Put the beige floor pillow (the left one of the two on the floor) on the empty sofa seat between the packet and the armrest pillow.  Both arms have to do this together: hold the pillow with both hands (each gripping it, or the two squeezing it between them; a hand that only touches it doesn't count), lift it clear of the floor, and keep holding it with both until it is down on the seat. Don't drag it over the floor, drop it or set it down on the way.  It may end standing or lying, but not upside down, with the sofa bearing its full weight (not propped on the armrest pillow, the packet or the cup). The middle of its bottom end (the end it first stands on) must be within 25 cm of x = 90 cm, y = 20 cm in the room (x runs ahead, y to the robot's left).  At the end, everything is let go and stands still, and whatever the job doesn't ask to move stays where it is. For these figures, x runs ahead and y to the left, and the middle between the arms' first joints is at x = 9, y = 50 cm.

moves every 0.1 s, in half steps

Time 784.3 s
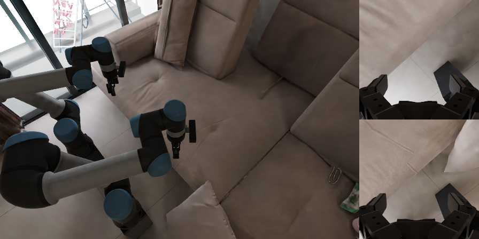C555 R500717362500600500501500400085 L414721453497600498500498400085

R519502489498510500500
R569510456492534503500
R632524403483566506500
R680540342475596510500
R692554287469612510500
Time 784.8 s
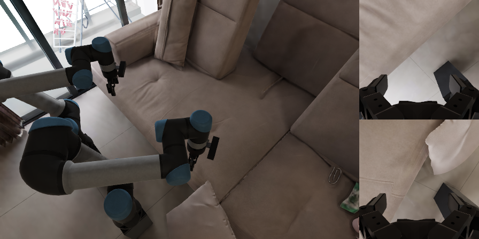C555 R523722343494599490460489409085 L414721453497600498500498400085

R624540347481576507500
R604546332481574507500
R586552318479574507500
R593564273475590510500
R551546343483560508500
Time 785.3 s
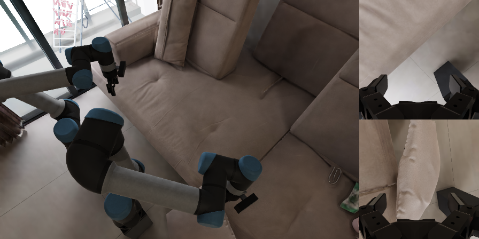C555 R547733301480596481416473453085 L414721453497600498500498400085

R520524427493528505500
R503508481498508502500
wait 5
L512500496498502498500
L547500487495506495500
L601500470488510488500
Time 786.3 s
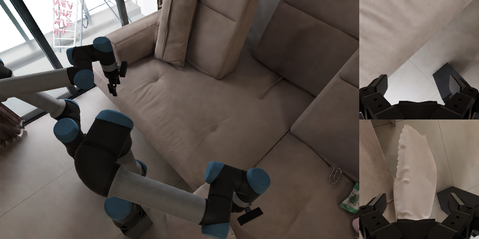C555 R548735296477595481413471461085 L419721452499600496498496400085

L654500448483518480500
L697502422476524475500
L730506395472530470500
L750512366465534468500
L756518337461538467500
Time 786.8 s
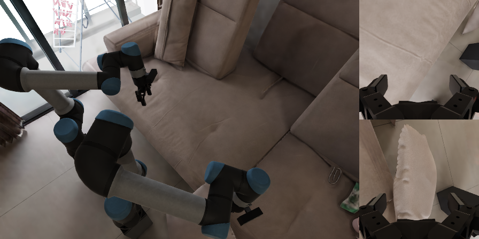C555 R548735296477595481413471461085 L466723431517595474475478406085

L750526310459544467500
L657520367475528477500
L641526355475530477500
L638532331470534476500
L671548264457548470500
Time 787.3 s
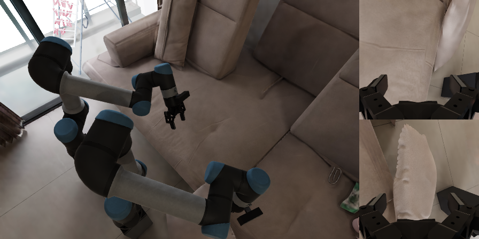C555 R548735296477595481413471461085 L507728393524580445445465424085

L635554267460546473500
L597556283462544477500
L566556307467540480500
L538550341473534484500
L522542380480524489500
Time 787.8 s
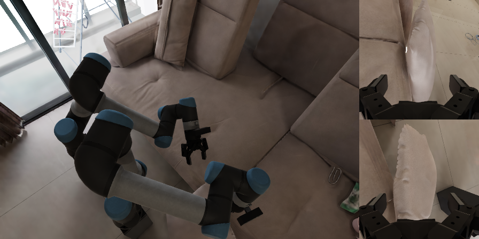C555 R548735296477595481413471461085 L525739350515558420419461456085

L510528426489516493500
L503514465494508499500
L499506490
L499504496
L500504498
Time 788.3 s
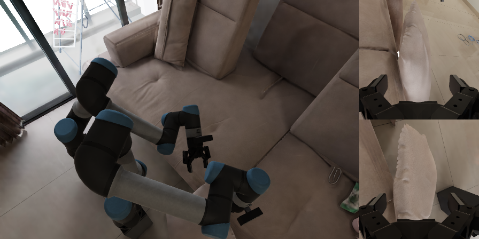C555 R548735296477595481413471461085 L526742343512555417417461461085

L500504498
L498504498
L498504498
L498504498
L500504500
L500504500
L498504498
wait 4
R505508495 L507508493
R511516488500502502500 L516512488500502502500
R514524484501504504500 L524516481503504504500
R514524484501504504500 L524514481503504504500
R516522486501504504500 L524516481503504504500
R518522485 L524516481
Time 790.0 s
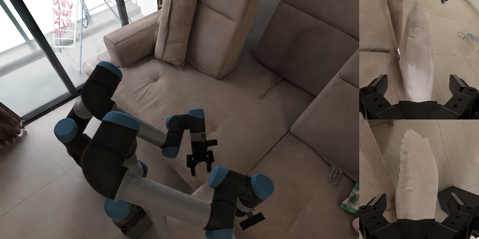C555 R550740293474595482413469463085 L531745339509556418417459463085

R518522483499504504500 L526516480501504504500
R516522484 L524514481
R508524487 L517516477
R501528490 L509518475
R493532493 L504520471
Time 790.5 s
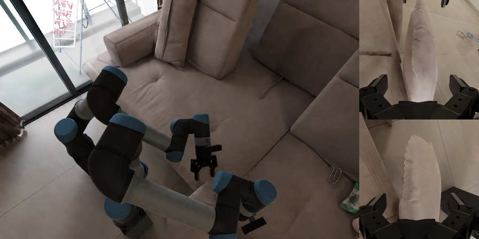C555 R552745290472594482412467464085 L534748334507556418417458464085

R493532493 L502518473
R493530493 L502518473
R495526493 L503516477
R495522495 L503516481
R497520494 L504512483
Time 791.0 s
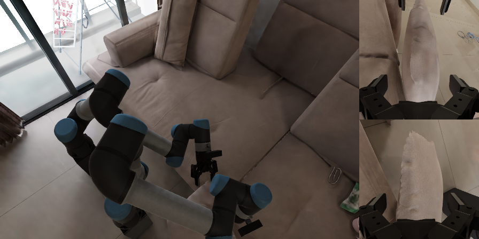C555 R550750289472594482412468464085 L535752330507556418417458464085

R495520495 L504512483
R495520495 L502510484
R495518497 L502510486
R497516496 L502508488
R497514496 L502510488
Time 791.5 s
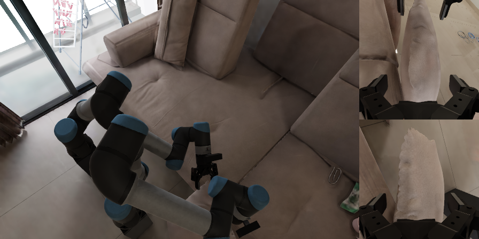C555 R549754289472594482412468464085 L535754327507556418417458464085

R497514496 L503508490
R499512496 L503508490
R499512496 L503506492
R499510496 L503506492
R497510496 L503506492
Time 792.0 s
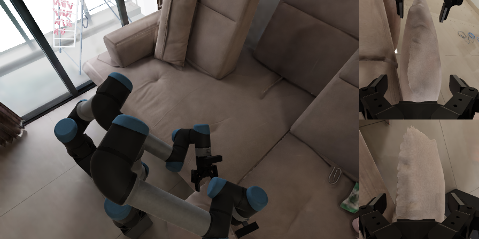C555 R549756288472594482412468464085 L535755325507556418417458464085

R499510496 L503506494
R500510498 L501504494
R500508498 L501504494
R498508498 L501504494
R500508498 L501506494
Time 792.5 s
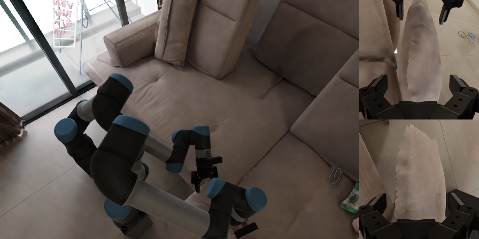C555 R548757288472594482412468464085 L535756324507556418417458464085

R500508498 L503504495
R499508496 L503504494
R499508496 L503504494
R499508496 L501504494
R500508498 L501504494
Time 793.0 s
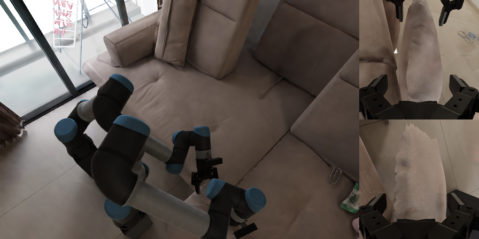C555 R548758288472594482412468464085 L535756323507556418417458464085

R498508498 L501504496
R500506498 L501504496
L502504498
hold
hold
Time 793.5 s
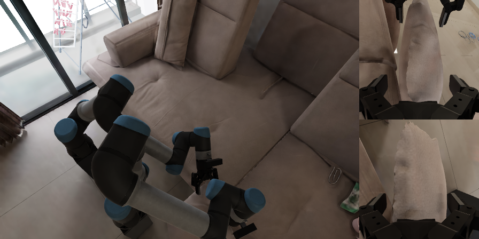C555 R548759288472594482413467464085 L535757322507556418417458464085

hold
hold
hold
R500500500500502500460 L500500500500502502460
R500498500500502500460 L500500500500502502460
R500498500500502500460 L500498500500502500460
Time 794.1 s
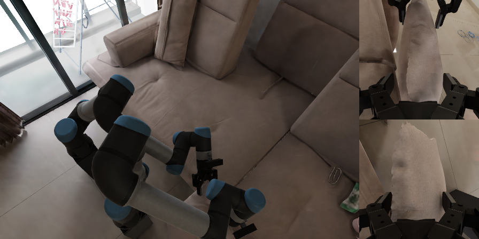C555 R548759287472594482412467465064 L535757322506557418417457465060

R502498500500500500460 L500498502500500500460
R500500500500500500460 L500500502500500500460
R500500502502500500460 L500500500500500500460
R500500502502500500460 L500500500500500500460
L498498500500500500460
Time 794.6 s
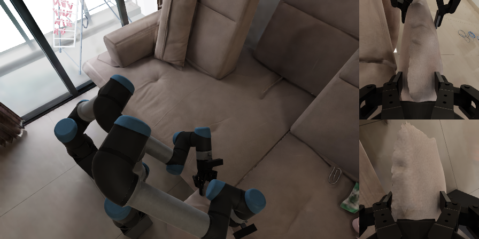C555 R548759287472594483412467465059 L535757322506557418417458465042

L498498502500500500460
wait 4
R499484508500498500490 L495484505500498500490
R498468514500494500490 L489470510498494500490
R491444534498486498490 L471446526498484498490
R485430553496478499490 L457434540495478497490
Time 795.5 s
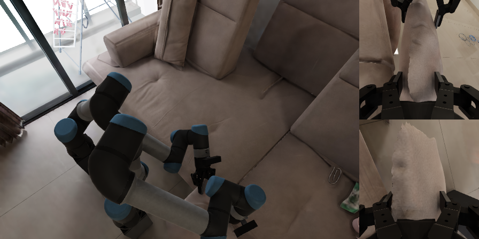C555 R547755289472594481414467462059 L534754323509556418418457462042

R476414574495470497490 L439420557495470497490
R473408583494464497490 L434414562494466497490
R470402589493462495490 L430408564493464495490
R472402589493464495490 L434408562493464495490
R470402589493466495490 L436410561493466495490
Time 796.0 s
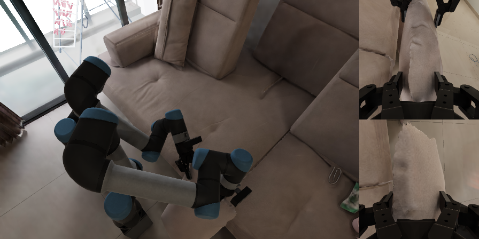C555 R541734308482594470426467441058 L518734337533552421430457443042

R468404589494466497490 L436410559491466495490
R464404590492466497490 L436412559491468495490
R464406588492468497490 L437412557491468495490
R460406588492470497490 L437414557490470497490
R458406587492470497490 L437414555490470497490
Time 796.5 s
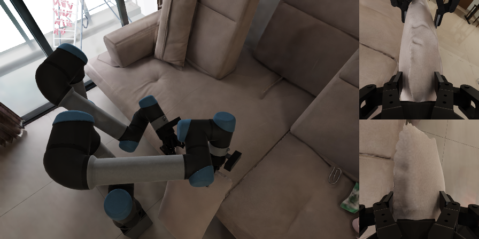C555 R534714327493592461442464427058 L505716350553546429445454430042

R456406587490472497490 L437416557487472496490
R454408587489472495490 L437416557489472495490
R454408587487474496490 L439416557487474496490
R451408586489474495490 L439416555487474496490
R451408586490474497490 L441416555487474496490
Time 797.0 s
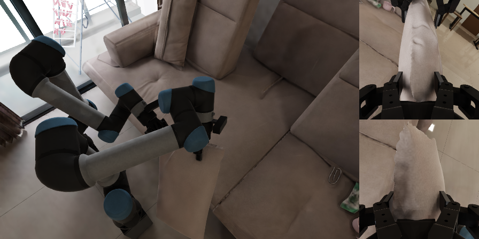C555 R525693346505588452457459420058 L491699362568538437459449424041

R451410586490474497490 L443416552489474495490
R453410585492472497490 L445414552492472497490
R455410585492472497490 L446414550494472497490
R457408585496470499490 L450410549495470497490
R460408586496470501490 L454408549498468498490
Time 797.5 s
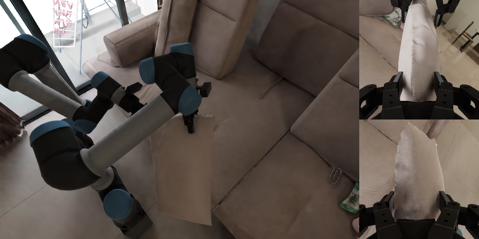C555 R516673365517584449474454415058 L480680373581534452475445420041

R462408586500466502490 L458406544500466500490
R464408586502464502490 L460404544502464500490
R466410586505460503490 L467404541502462502490
R467414585503460504490 L471406538502458502490
R471424583501458506490 L478416533503456504490
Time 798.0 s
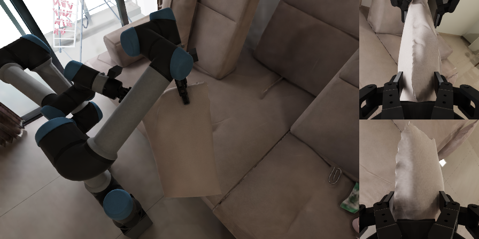C555 R509653385529586458500455410058 L472659381591536478500447415041

R473434581501456506490 L482426531502456502490
R483462549501472504490 L491456521500472502490
R489482522500486502490 L494480513498488500490
R494498499 L497496506
R494498499 L497496505
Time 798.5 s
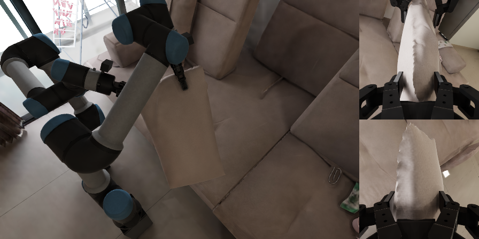C555 R507647393534586463515456412057 L471652384593537492514447416040

R496498499 L499498506
R496498499 L499498506
R496498499 L499498506
R496498499 L499498506
R496498499 L499498506
R493492509500494500490 L499492508500492498490
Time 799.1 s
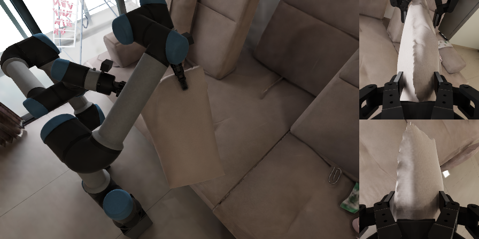C555 R507647393534586463516456412057 L471652384593537492514447416040

R491488519500488500490 L500488512500486498490
R490484528500482500490 L498484514498480498490
R488486530498482500490 L498484514498480500490
R489486526498482500490 L498482514498482500490
R490488528498482498490 L500488514498482498490
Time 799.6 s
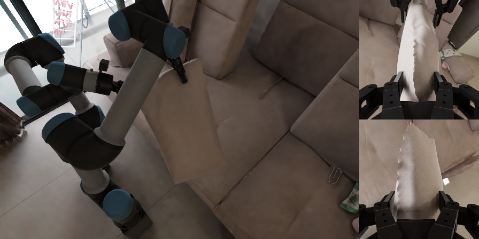C555 R506645399538586467526455415057 L471650386593537504524447419040

R490492528498482498490 L502492514498482498490
R490494532496480499490 L504494516495478497490
R490494532496480499490 L504494516496478499490
R491494521498484498490 L502496514498484498490
R491498519498486498490 L502500514498486498490
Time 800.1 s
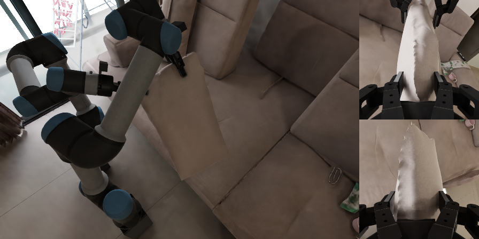C555 R504644406543585470537453420056 L472649387592536515535445424040

R493502521498484498490 L504504514495486497490
R492506527495482497490 L506506517495480495490
R490506530495480497490 L506508517495480497490
R491504521495486497490 L504506516497484496490
R491508521496486499490 L504508516496486499490
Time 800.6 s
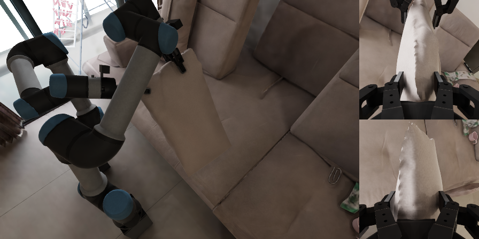C555 R503646412549583474546450426056 L473651390590535525542441431040

R493510521494486497490 L504512518495486497490
R491516525494484497490 L507516519494484497490
R491514525494484497490 L507516519495484497490
R491516525495486497490 L505516520495484497490
R491510519496488499490 L502512518497486496490
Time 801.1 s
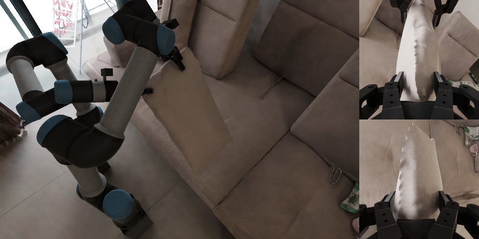C555 R502649418553581476552446434056 L475654392588534533548438438040

R492512517495490497490 L503514520495488497490
R493514519495490497490 L505514520495488497490
R491518523495488497490 L505518523494486497490
R491518523494488497490 L503518524495486497490
R489520524494488497490 L503520524495488497490
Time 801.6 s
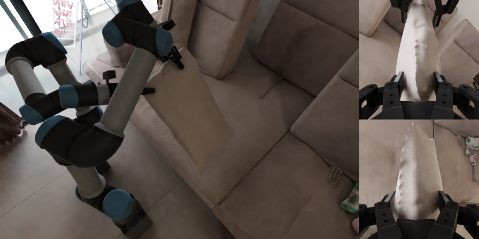C555 R501653423556580478556443440056 L476657395586534539551435444040

R491520521494488497490 L503520524495488497490
R491518519495490497490 L503518522495488497490
R491518519494490499490 L501518522495488497490
R491520519494492497490 L501518524495490497490
R491522521494490497490 L501520524495490497490
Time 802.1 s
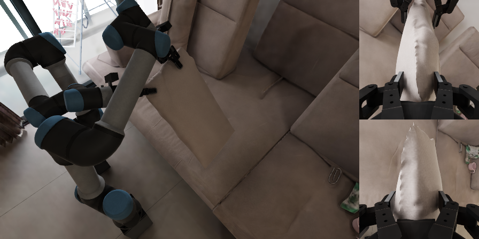C555 R499657428559578479559440447056 L476661398583533544554432450040

R493522519495490497490 L501520524495490497490
R491522519494490497490 L501520524495488497490
R493524519494492497490 L502522526494488497490
R491522521494492497490 L502522526494488497490
R492520517495492497490 L499520524495490497490
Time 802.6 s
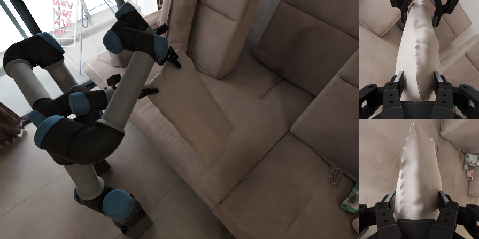C555 R498663433563575480561436454055 L477666401580534549555428458040

R492520517494492497490 L499518524495492497490
R492522515494492497490 L499520524495492497490
R492522517494492497490 L499522524495492497490
R492524517494492497490 L499524524495490497490
R492524517493492495490 L499522524495490497490
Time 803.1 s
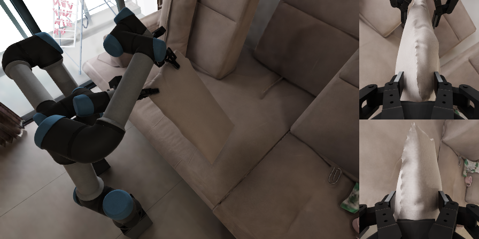C555 R496669438566573481562433460055 L478670405579534552556425464040

R492524517493492495490 L500522526495490497490
R492522517495492495490 L499522524495492497490
R492522517495494497490 L499522524495492497490
R492522515494494497490 L499522524495492497490
R492524515494494497490 L497524525495492497490
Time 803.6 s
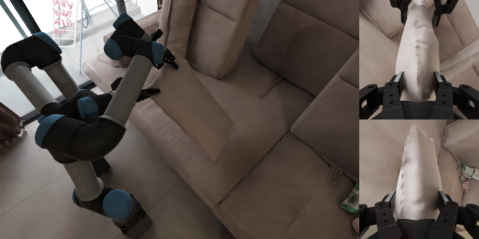C555 R495674442569570481562430465055 L478675408577534555556423469040

R492526515494494497490 L497524525495492495490
R492526515493494495490 L497526525495492495490
R492526515493494495490 L497524525495492495490
R492526515493494495490 L497524525495492497490
R492526513494494497490 L497524525495492497490
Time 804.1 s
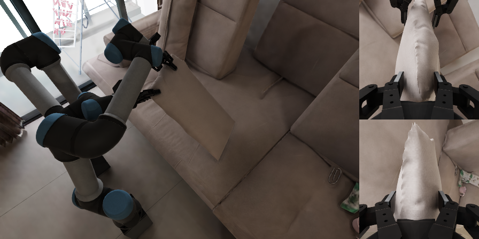C555 R493680446572567482562427471055 L478680411575534557555420475040

R494524513495494497490 L497522523495494497490
R492524513495494497490 L495524523495494497490
R491524511495494495490 L495524523495494497490
R492528513493496495490 L495526523495492495490
R493528511493496495490 L495526523495494495490
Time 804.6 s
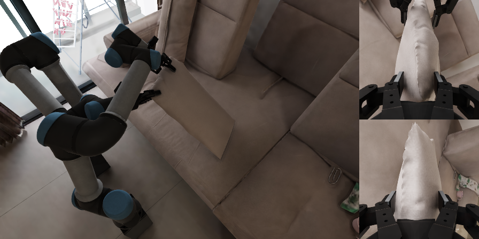C555 R492686450574565482560424476055 L478685414574534558553418480040

R492528513493496495490 L495526523495494495490
R492526513495494495490 L495526523495494497490
R492526513493494495490 L495528523495492497490
R491524511495496497490 L495526521495494497490
R493526509494496497490 L495526521495494497490
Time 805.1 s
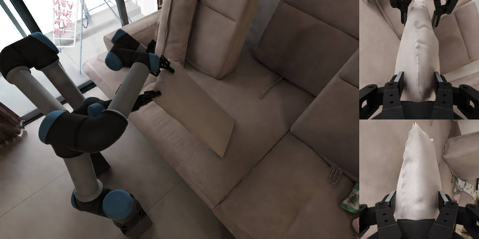C555 R490692453577562483559421481055 L477691417573533559551415485040

R493526509495498495490 L495528519495496497490
R491530509495496495490 L495530521495494497490
R491530509495498495490 L493532521497496496490
R489530510495496497490 L493532519497496496490
R489532510494496497490 L493534521497496496490
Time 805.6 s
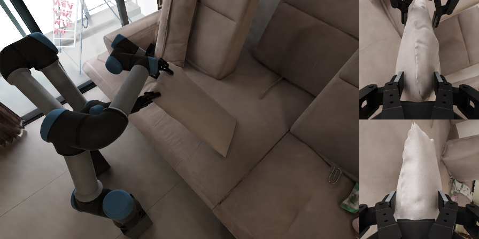C555 R489698455579558482556419485054 L477696419573533560548413489040

R489532510494496497490 L493534519495494497490
R489530510495496497490 L495532519498494498490
R489530508495498497490 L492532517498496498490
R489532508495498497490 L492532517498496498490
R489534508495498495490 L490534518
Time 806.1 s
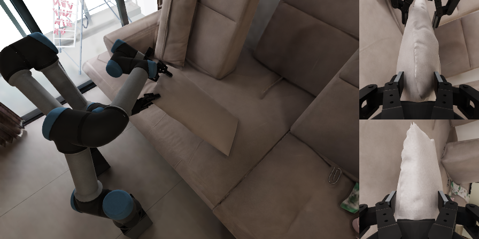C555 R488704458582555482554417489054 L476702421573532561545411493040

R489534508495496495490 L492536517498496498490
R489536508495496497490 L492536517498498498490
R487536510495498497490 L492536517495496497490
R487534510495498497490 L490534518
R489532508495498497490 L492532515498496498490
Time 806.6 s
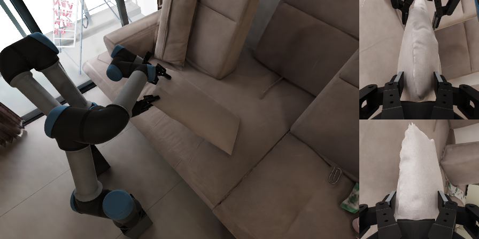C555 R486711460584551482551414492054 L475708424573532561542409497040

R489532506495498497490 L492532515498498498490
R489534506495498497490 L492534513497498496490
R487536506495498497490 L490536516497498496490
R487536506495498497490 L490536516498496498490
R487536506495498497490 L490536516498496498490
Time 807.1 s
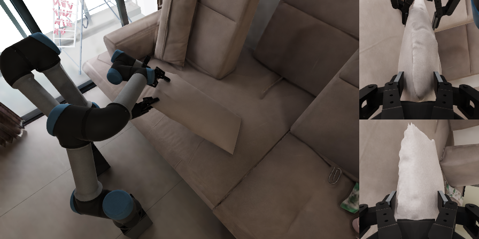C555 R485718461586548481548412495053 L474714425573531561539408500040

R487536506495498497490 L490536516498496498490
R487536506495498497490 L490536516497498496490
R487532506495498497490 L492534513
R487532506495498497490 L490534514498498498490
R487534506495498497490 L490534514
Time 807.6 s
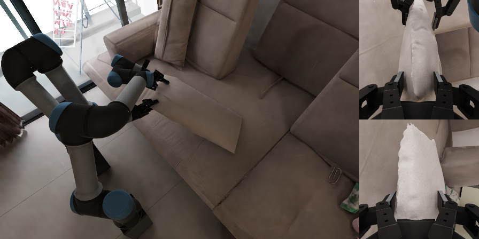C555 R484724463587545481546411498053 L473719427573530561536407503040

R485536506495498497490 L490536514498498498490
R485536506497498496490 L490536514498498498490
R485536506497498496490 L490536514498498498490
R485536506495498497490 L490536514498498498490
R485534506495498497490 L490536514498498498490
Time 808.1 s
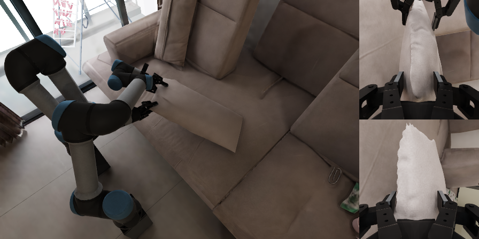C555 R482732464589541481542409502053 L471726428574529561532406506040

R484534504495498497490 L489534512498498498490
R484530504 L489530512498498498490
R486528504497498496490 L491528511
R486526504 L491526509498498500490
R486524504497498496490 L491526509
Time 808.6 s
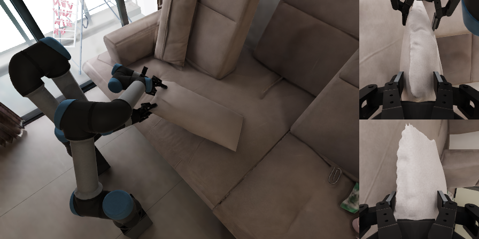C555 R481738465590538480539408504053 L470732429574529561530405509040

R486522502 L491522509500498500490
R488520502 L493522509500500500490
R488518502498498498490 L493520509
R488516502 L493518509500500500490
R488514502 L493516507
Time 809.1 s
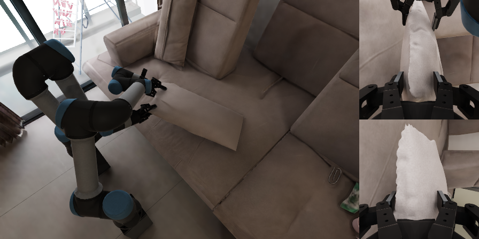C555 R480741466591536480538408505053 L469735430574528561528405510040

R488514502 L495514507
R488512502498498500490 L495514507500498502490
R490512501 L495514507
R488512502 L495512507498500500490
R488510502498500498490 L495512507
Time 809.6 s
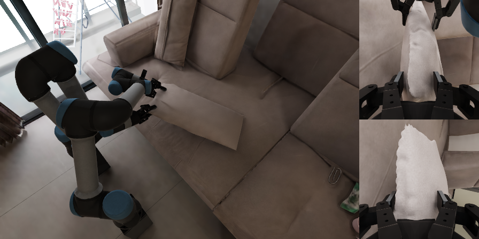C555 R480743466591536481537407506053 L469737431574528561527404511040

R490510499 L495512507
R490508501 L495510507
R490508501 L495510507
R490508501 L495510507
R490508501 L495510507
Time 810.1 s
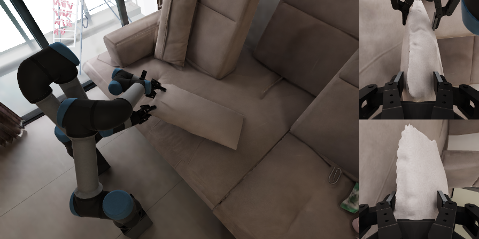C555 R479744466592534480536407507052 L468738431575528560527404511040

R490508501 L495510507500498500490
R490508501 L495510507
R490508501 L495510507
R490508501500498500490 L495508507
R490508501 L495510507
